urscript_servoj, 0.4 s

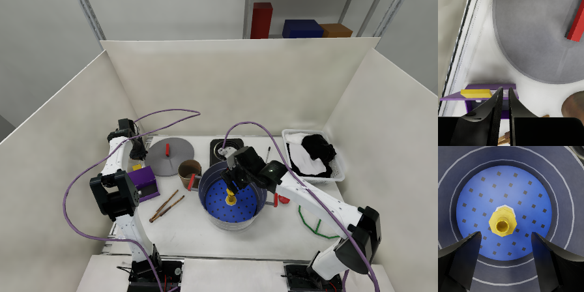R joints 46 94 87 -41 -1 -3, 297 0 219, 45 49 -74, 75 -66 2, 63. L joints 17 119 111 -54 -2 -6, 461 460 159, 44 18 -88, 41 -91 1, 6. Camera -75 35 873, 65 4 -76, 3 -100 -2
servoj([0.7966, 1.6396, 1.5102, -0.7096, -0.0189, -0.0565]) # right
rq_move(66) # right
servoj([0.3053, 2.0800, 1.9457, -0.9370, -0.0416, -0.0992]) # left
rq_move(238) # left

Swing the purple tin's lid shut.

servoj([0.6433, 1.7381, 1.6987, -0.8499, -0.0320, -0.0722]) # right
rq_move(63) # right
servoj([0.3020, 2.1289, 1.9382, -0.9039, -0.0550, -0.1059]) # left
rq_move(239) # left
